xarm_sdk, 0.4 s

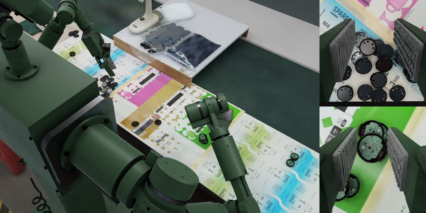R 523 -239 53, 42 22 -88, 48 -88 1, 29. L 453 254 110, 22 -26 -94, -77 -64 0, 37. Camera -212 -578 1022, 52 43 -74, 65 -76 0
right.set_servo_cartesian([523.0, -239.0, 53.3, 179.6, -28.3, 29.0])
right.set_gripper_position(288)
left.set_servo_cartesian([453.3, 253.9, 109.7, 179.9, -20.0, -50.0])
left.set_gripper_position(369)

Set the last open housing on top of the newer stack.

right.set_servo_cartesian([541.1, -227.7, 40.1, 179.4, -28.3, 29.3])
right.set_gripper_position(235)
left.set_servo_cartesian([453.5, 253.9, 109.9, 179.9, -20.1, -50.0])
left.set_gripper_position(376)
